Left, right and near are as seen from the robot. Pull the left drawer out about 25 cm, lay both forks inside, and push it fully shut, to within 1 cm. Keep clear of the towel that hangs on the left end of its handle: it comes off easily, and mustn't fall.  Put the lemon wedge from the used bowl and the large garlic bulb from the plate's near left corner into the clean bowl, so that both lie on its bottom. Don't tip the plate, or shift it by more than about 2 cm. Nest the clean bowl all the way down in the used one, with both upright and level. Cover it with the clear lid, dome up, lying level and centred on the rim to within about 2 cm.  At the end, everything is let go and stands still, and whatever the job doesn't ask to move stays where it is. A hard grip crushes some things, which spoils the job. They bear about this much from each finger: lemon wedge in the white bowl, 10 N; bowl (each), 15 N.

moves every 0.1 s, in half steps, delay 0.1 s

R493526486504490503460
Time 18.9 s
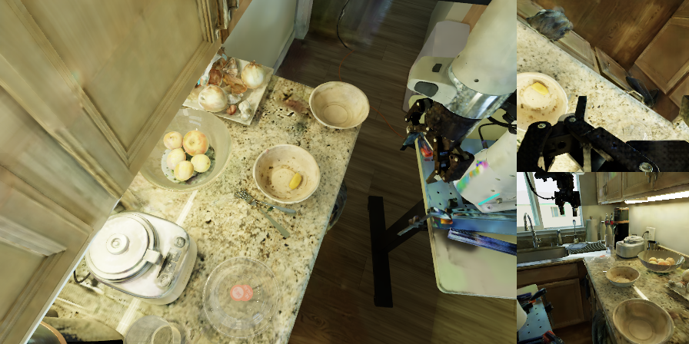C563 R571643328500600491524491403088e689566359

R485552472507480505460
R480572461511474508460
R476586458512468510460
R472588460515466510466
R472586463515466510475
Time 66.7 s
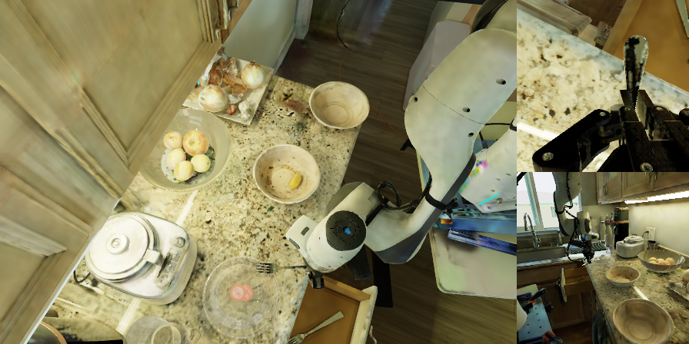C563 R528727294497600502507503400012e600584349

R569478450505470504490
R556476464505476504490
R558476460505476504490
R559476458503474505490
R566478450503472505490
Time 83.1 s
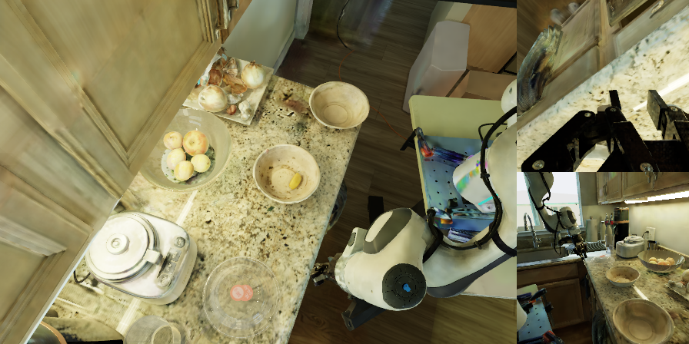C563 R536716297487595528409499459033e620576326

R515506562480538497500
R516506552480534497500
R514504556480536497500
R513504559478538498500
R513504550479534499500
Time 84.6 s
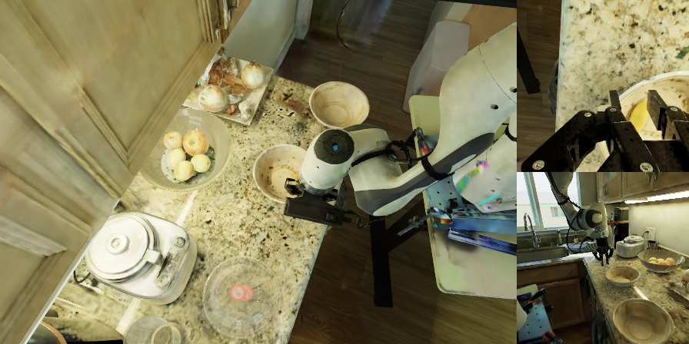C563 R527716342500599510403497526033e615573342

R497510556482526500500
R494514557483524502500
R495514539488516502500
R495520530489510501500
R497528520492504502500
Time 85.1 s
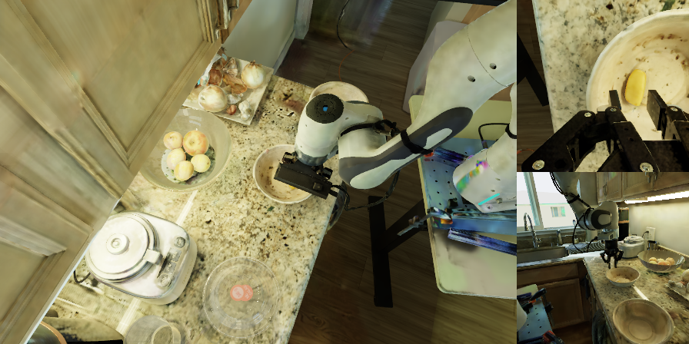C563 R526716357500600504409499542033e614573347

R497532515494502501500
R496534513494502501500
R496532509
R496528505494500501500
R494524501494500501500
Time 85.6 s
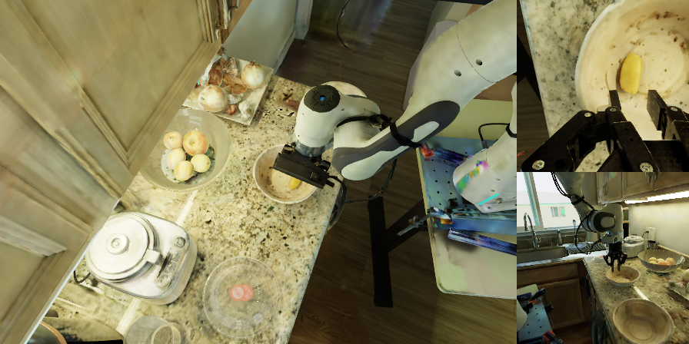C563 R526719364501600503410500544033e612574349

R495522498495500503500
R495522498495500503500
R496522497495500503500
R496522493494500501500
R496520488494498501500
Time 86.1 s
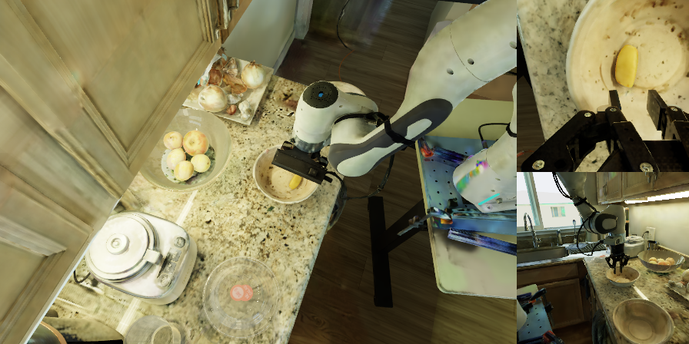C563 R526720367501600503410499545033e610575350

R496516484494498501500
R496516479494498501500
R496514479494500501500
R498514479494500501500
R497514481
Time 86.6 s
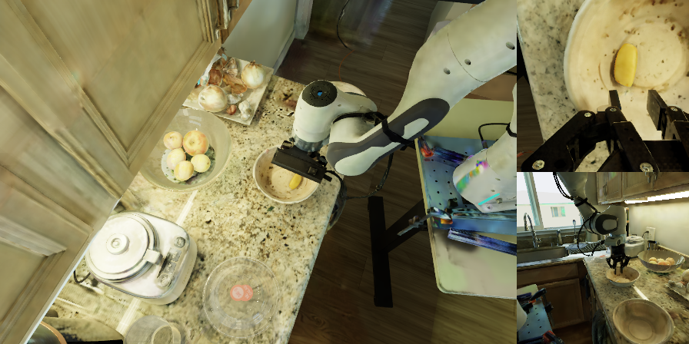C563 R526721367501600502410500544033e610576350

R498510488
R497506495
hold
hold
hold
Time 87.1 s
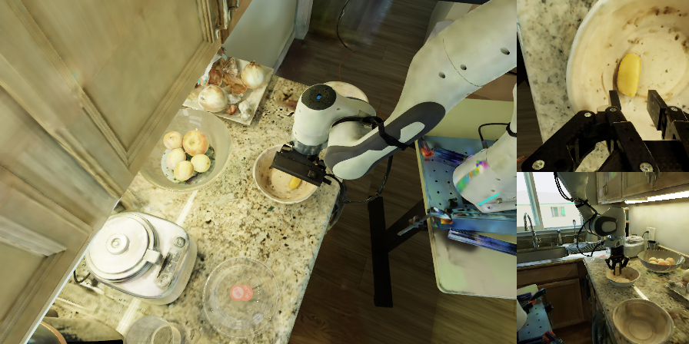C563 R525723365500600500410500544033e608577349

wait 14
R495522494
R488542490
R486548491500502500500
R486558498
R484558504
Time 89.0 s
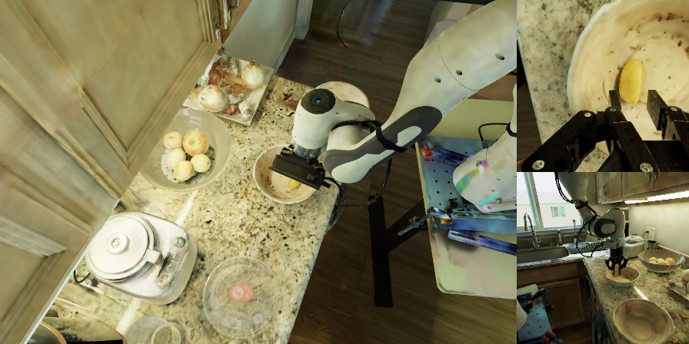C563 R525726363500600499411501545033e607578349

R483554507
R486548507
R486542507
R488536506
R489532506
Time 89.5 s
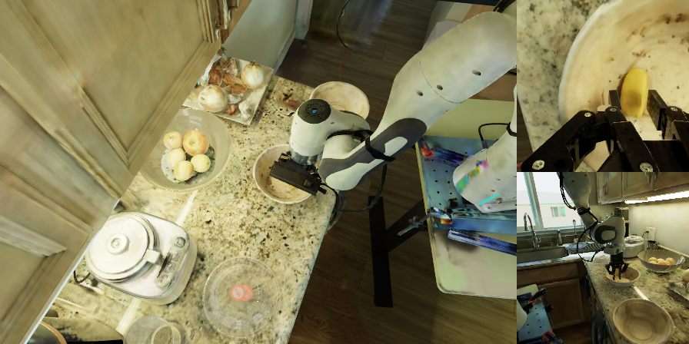C563 R525733363501600500411501545033e602582348

R488530504
R488532504
R490530503
R491524505
R491518505
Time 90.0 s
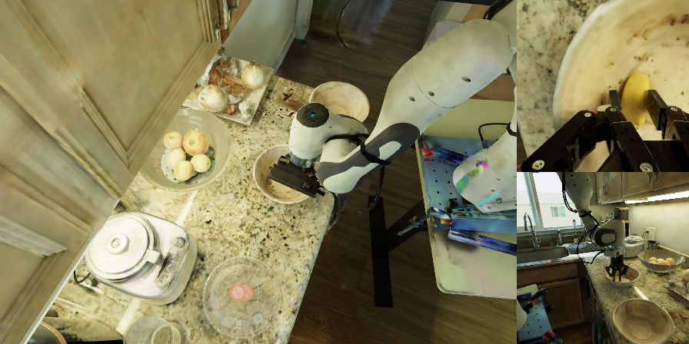C563 R524736363501600500411501545033e600584348

R491514505
R491512505
R493512504
R493512504
R495510503500500500491
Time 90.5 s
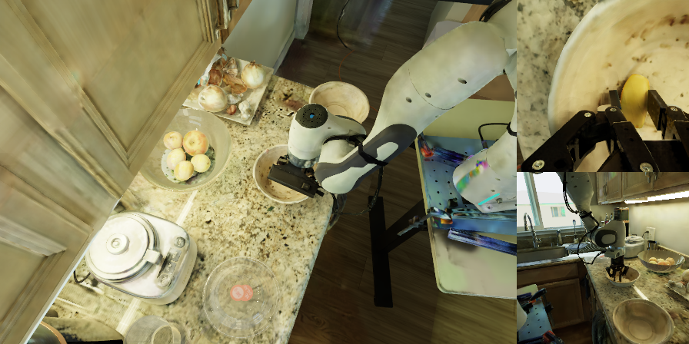C563 R524737364500600500411500545033e599585348

R496506502501500502491
R498502501501500502493
hold
hold
hold
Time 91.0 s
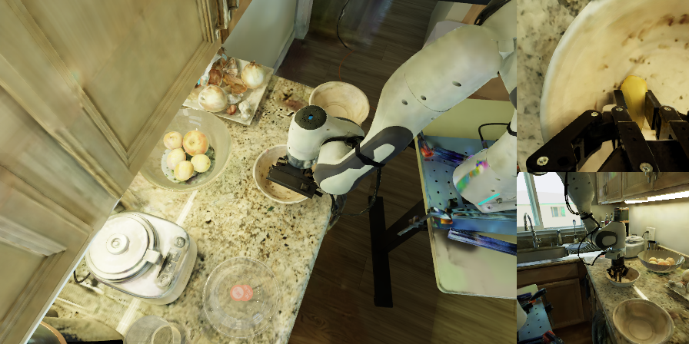C563 R523739364500600500411500545023e598586348

hold
R502496499
R502498499
R504498498
R504498498
R504498498
R504498498
R504498498
R504498498
R504498498
R504498498
R502498499
R503496501
R503496501
R503496501
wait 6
R499482503
R499462503
R501418502
R504382500
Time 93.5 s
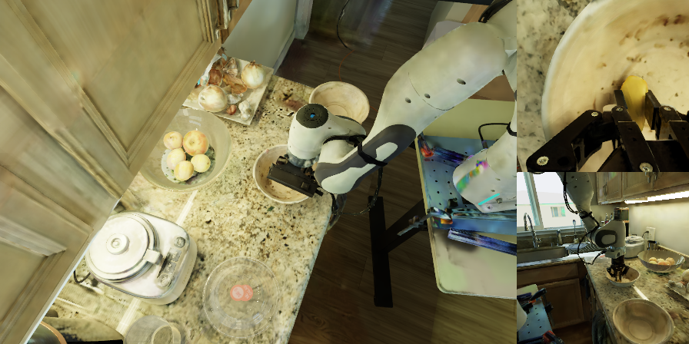C563 R522736364499600500411499545023e600584348

R521386523500492496500
R538404548500484496500
R551430568502480495500
R560462584502474495500
R559482591502470495500
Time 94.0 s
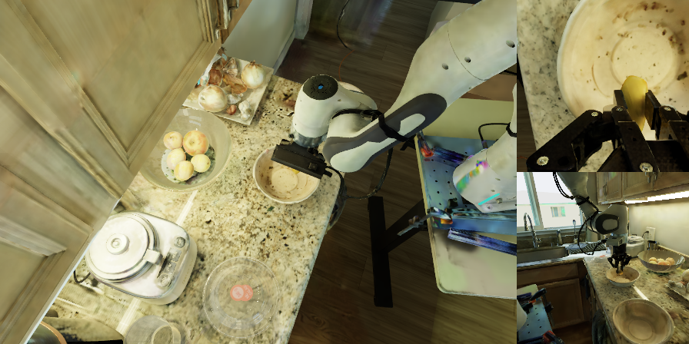C563 R525719370498600499408498540023e610575351

R558494594503466496500
R543496574503472496500
R539496574504472498500
R538496577504470500500
R541496587504468500500
